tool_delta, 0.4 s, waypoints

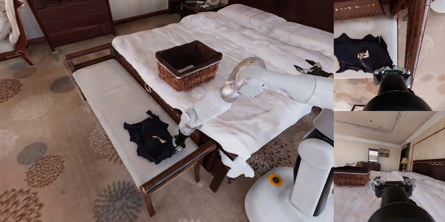R 852 607 1005, -43 -3 90, 90 -10 43, 101. L 37 927 535, -32 94 -15, 50 3 -86, 9. Camera 884, 0 73 69, 100 0 0

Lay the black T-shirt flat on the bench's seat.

L519503549498500501491
